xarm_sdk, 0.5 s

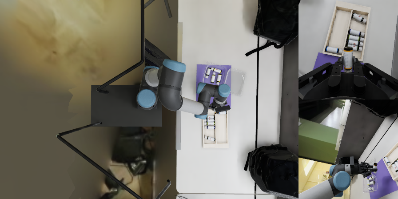R 476 -62 134, 4 -39 -92, -98 -20 5, 22. Camera 38 -51 1980, -1 3 -100, 100 0 -1
arm.set_servo_cartesian([475.5, -61.9, 133.5, 177.2, -22.8, -77.2])
arm.set_gripper_position(222)

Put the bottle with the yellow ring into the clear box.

arm.set_servo_cartesian([484.6, -35.5, 128.5, 175.5, -19.6, -68.2])
arm.set_gripper_position(0)
